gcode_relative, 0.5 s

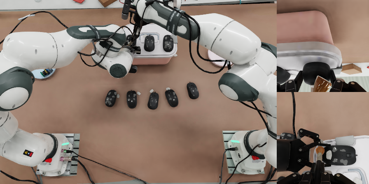R 537 70 270, -14 33 -93, 97 -12 -19, 14. L 547 96 179, 76 -10 -64, 13 99 0, 58. Camera -37 31 1053, 32 2 -95, -1 -100 -3

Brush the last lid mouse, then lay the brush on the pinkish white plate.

T1 G91 G1 X32.3 Y-4.9 Z3.3 A-0.9 B-9.2 C0.3 S0.2
T2 G91 G1 X0.0 Y0.0 Z0.0 A0.0 B0.0 C0.0 S18.8
